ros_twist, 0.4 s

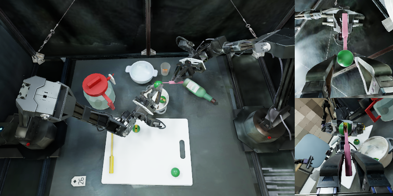R 178 -106 152, -63 77 -4, 57 43 -70, 13. L 143 -34 170, 72 -67 18, 55 38 -74, 35. Camera -223 11 811, 44 0 -90, -3 -100 -1

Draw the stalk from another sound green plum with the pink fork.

right_twist: {linear: {x: -0.003, y: 0.024, z: 0.012}, angular: {x: 0.00, y: 0.00, z: 0.00}}
right_gripper: {position: 0.000}
left_twist: {linear: {x: 0.004, y: 0.000, z: 0.001}, angular: {x: 0.00, y: 0.00, z: 0.00}}
left_gripper: {position: 0.031}
